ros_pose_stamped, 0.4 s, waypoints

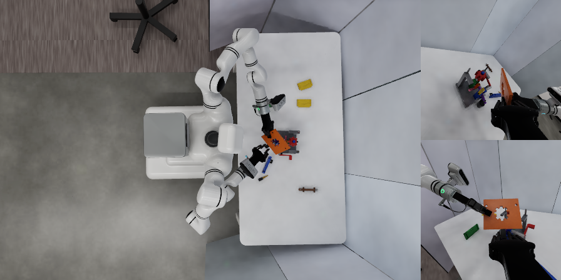R 272 -42 125, 69 62 -37, 63 -77 -13, 24. L 290 23 179, 27 -82 -50, -57 -56 61, 8. Camera -17 -50 2007, 0 3 -100, 100 -2 0
right_pose: {position: {x: 0.2724, y: -0.0416, z: 0.1254}, orientation: {x: -0.792, y: -0.245, z: -0.507, w: 0.237}}
right_gripper: {position: 0.0237}
left_pose: {position: {x: 0.2903, y: 0.0228, z: 0.1787}, orientation: {x: 0.841, y: -0.205, z: 0.265, w: 0.425}}
left_gripper: {position: 0.0080}

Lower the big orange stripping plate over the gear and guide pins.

right_pose: {position: {x: 0.2764, y: -0.0384, z: 0.1224}, orientation: {x: -0.792, y: -0.246, z: -0.506, w: 0.237}}
right_gripper: {position: 0.0229}
left_pose: {position: {x: 0.2903, y: 0.0228, z: 0.1787}, orientation: {x: 0.841, y: -0.205, z: 0.264, w: 0.425}}
left_gripper: {position: 0.0000}
